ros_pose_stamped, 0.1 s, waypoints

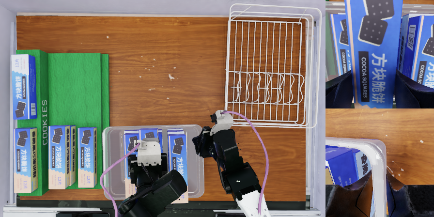R 337 -115 105, 44 38 -82, 3 -91 -40, 17. L 274 44 206, 49 4 -87, 5 -100 -2, 53. Camera 452 8 971, -2 0 -100, 2 -100 0
right_pose: {position: {x: 0.3368, y: -0.1154, z: 0.1054}, orientation: {x: -0.953, y: 0.031, z: -0.223, w: 0.205}}
right_gripper: {position: 0.0170}
left_pose: {position: {x: 0.2739, y: 0.0441, z: 0.2065}, orientation: {x: -0.967, y: -0.024, z: -0.253, w: 0.015}}
left_gripper: {position: 0.0527}

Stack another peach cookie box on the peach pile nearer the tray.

right_pose: {position: {x: 0.3378, y: -0.1159, z: 0.1063}, orientation: {x: -0.953, y: 0.031, z: -0.223, w: 0.204}}
right_gripper: {position: 0.0005}
left_pose: {position: {x: 0.2841, y: 0.1018, z: 0.2173}, orientation: {x: -0.970, y: 0.007, z: -0.242, w: 0.014}}
left_gripper: {position: 0.0117}
